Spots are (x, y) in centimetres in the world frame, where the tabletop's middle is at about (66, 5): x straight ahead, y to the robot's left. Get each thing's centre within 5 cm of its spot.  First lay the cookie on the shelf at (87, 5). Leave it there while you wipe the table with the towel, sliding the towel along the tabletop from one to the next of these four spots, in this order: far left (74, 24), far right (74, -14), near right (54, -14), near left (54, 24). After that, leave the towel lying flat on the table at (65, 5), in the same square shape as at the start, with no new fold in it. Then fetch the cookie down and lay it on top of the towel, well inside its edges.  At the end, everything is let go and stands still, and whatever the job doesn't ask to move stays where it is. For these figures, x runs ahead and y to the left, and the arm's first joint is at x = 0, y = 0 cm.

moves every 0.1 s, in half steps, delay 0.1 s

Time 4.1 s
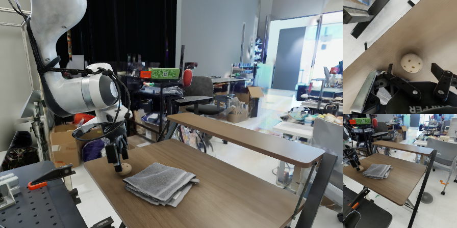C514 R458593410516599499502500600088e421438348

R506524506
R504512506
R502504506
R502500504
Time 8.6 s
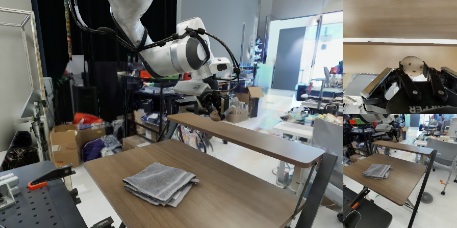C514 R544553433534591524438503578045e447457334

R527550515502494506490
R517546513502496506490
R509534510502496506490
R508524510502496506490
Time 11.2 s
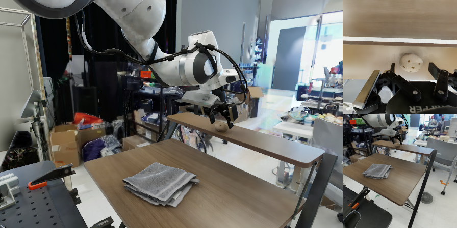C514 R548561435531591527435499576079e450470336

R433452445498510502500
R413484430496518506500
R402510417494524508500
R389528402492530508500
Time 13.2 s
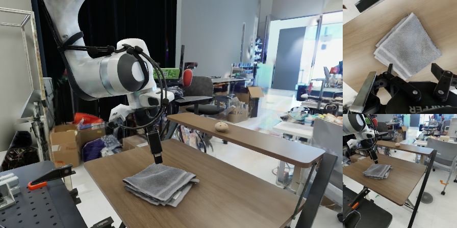C514 R489576394518598504476501597088e429429331

R497484488502504494500
R496486490502504496500
R496490492
R498494496
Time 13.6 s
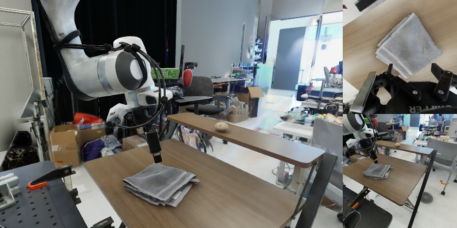C514 R489574393520598504478500597088e428427330

hold
hold
R502504502
R502504502
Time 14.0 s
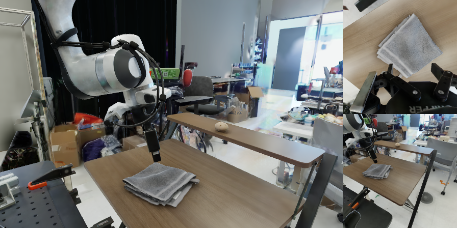C514 R488573392520598505478500598088e427426330

R502504502
R502504502
R502504502
R502504502
R502504502
R502504502
R504530502500500500466
R506556504500500500466
R508572504500500500462
R510580508500500500472
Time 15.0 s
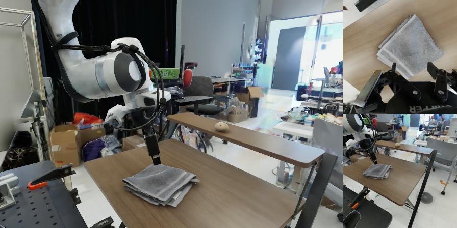C514 R488577392520598505478500598069e428428331

R511572511500500500482
R511560513500500498492
R511546513
R511538513
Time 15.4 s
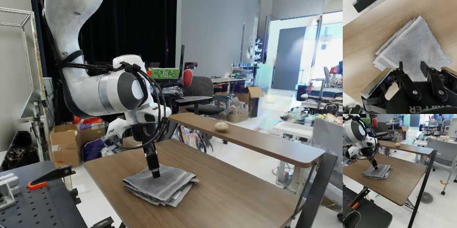C514 R488587392519598504478500598046e431435336

R511524511
R509514510
R510506508
R510502506
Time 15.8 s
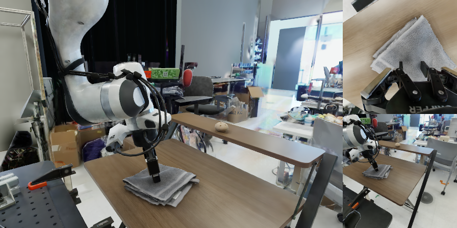C514 R488590392520598504478500597046e432438338

R510502506500502500460
R508502506500502500460
R506504504500502500460
R502504502500500500468
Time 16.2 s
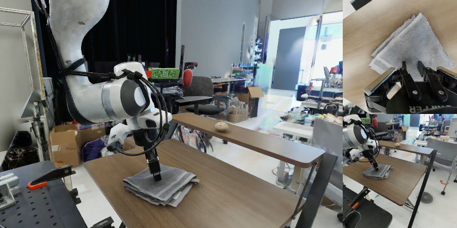C514 R489590393520598505478500598028e432438338

R500504500498500500477
R500504498498500500487
R498504498498500500490
R498504498498500500490
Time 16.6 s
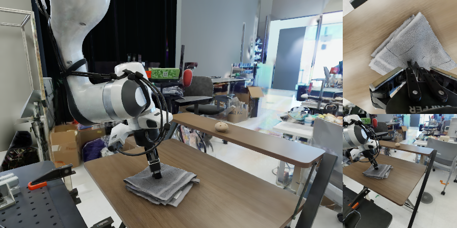C514 R489590393521598505478500598010e432438338

R498504498498500500490
R498502498
R498502498
R498502498
R498502498
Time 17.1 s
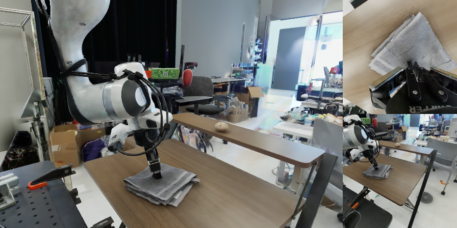C514 R489590393521598505478500598010e432438339

R498502498
hold
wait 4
R497502522
R498500546
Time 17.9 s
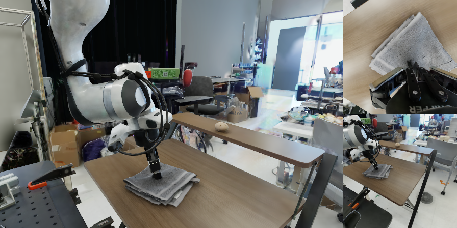C514 R489590393521598504478501598010e432439339

R498500590
R496500628
R498500658
R500500672504502502491
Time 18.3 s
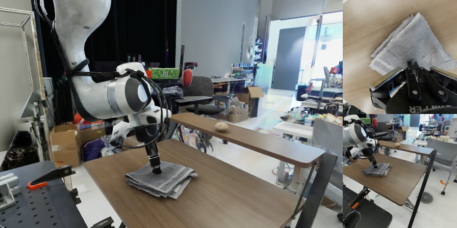C514 R488590403521598502477503597010e431441342

R503500678506504502491
R507500679506504502491
R511500677506504502491
R513500675506504502491
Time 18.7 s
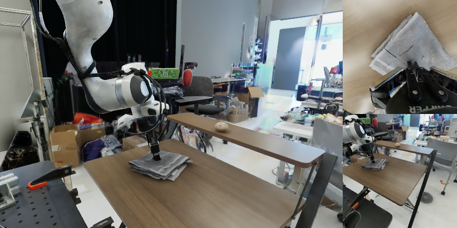C514 R487590427521598502477503597010e429450350

R514500655506502502491
R517500637506502504491
R527500595506500504491
R537500562506500504491
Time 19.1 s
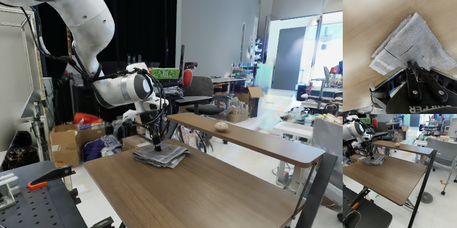C514 R487590447522597501479503598010e428462357

R554498511506498504491
R563498473506498506491
R584496430506498506491
R597496399506498506491
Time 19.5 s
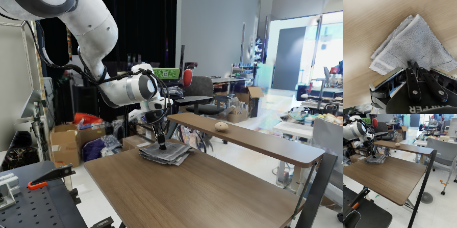C514 R493591449523597501479504598009e429468357

R602494379508498506491
R599490365506496506491
R591490358504496506491
R585488358504496506491
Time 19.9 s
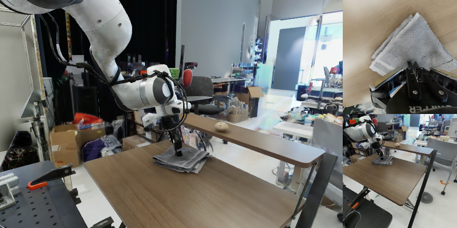C514 R510591433523597502480503598009e437466350

R581488360504496506491
R579488360506496506491
R579486362506496506491
R581486364506496506491
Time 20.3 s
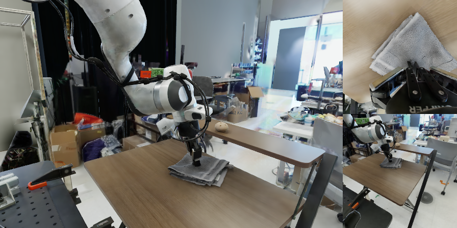C514 R525592413523597501480503598009e444462341

R581486366506496506491
R580484372508496504491
R574484381508496504491
R570484389510496504491
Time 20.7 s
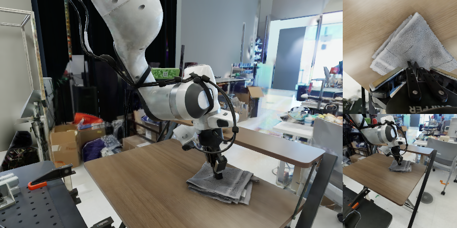C514 R539592392522598500480504598009e450462332

R543484406510496504491
R520484421510496502491
R475484433510496502491
R435484435508496502491
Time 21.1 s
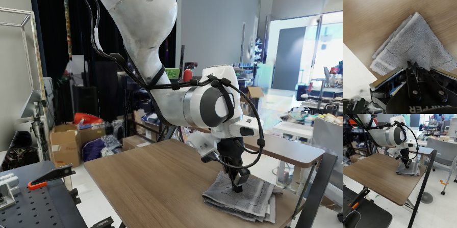C514 R548592377522598501480504598009e454461324

R392482423506496504491
R362482405504496504491
R343482390
R331482384
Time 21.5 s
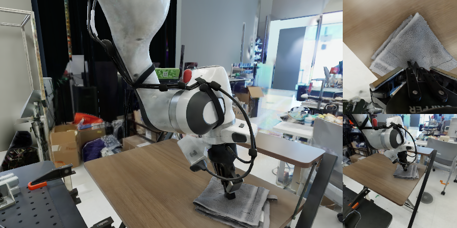C514 R538592369522598504478501598009e452452321

R331480384
R335480390
R358480409
R383480428
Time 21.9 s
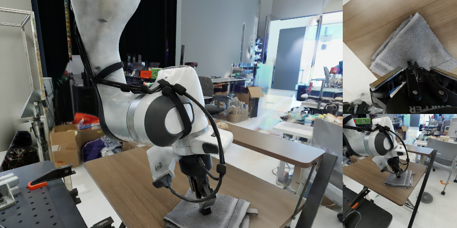C514 R519592355521598504477501597009e447441319

R420480454
R449478473
R471478487
R484478493
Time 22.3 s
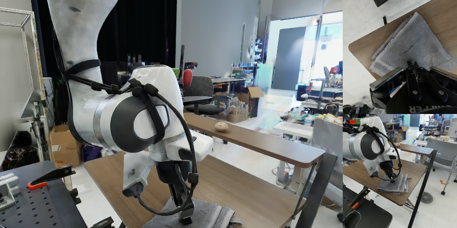C514 R508592348519598503478502597009e443436319

R490478496
R492478496
R494480498
R498480500
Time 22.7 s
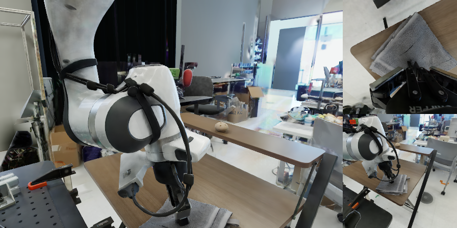C514 R507592347519598503478501598009e443435319

R504484502
R506488502
R506494502
R504500502
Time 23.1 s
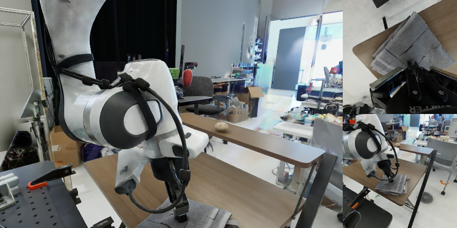C514 R506589347520598504478500598009e442434318

R502504500
R502504500
R502504500
R502504500
R502504500
R502504500
R502504500
R502504500
R502504500
R502504500
R489504519
R474504537
R451502570
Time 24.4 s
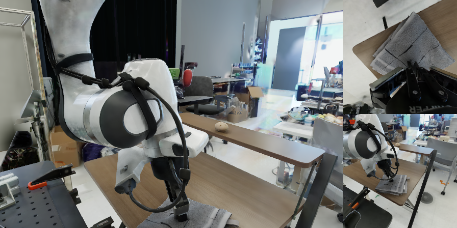C514 R506589348520598504478500597009e441433319

R429502593
R413500610
R404498615
R404498615502506500491
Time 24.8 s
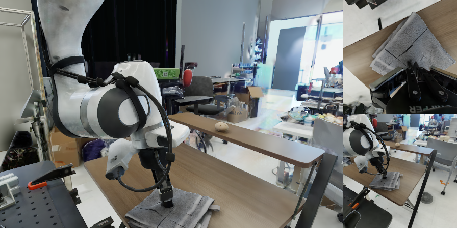C514 R496590362520598505475501597009e435433328

R404496613500508500491
R407496610500508500491
R409498608500508500491
R409500606498506502491
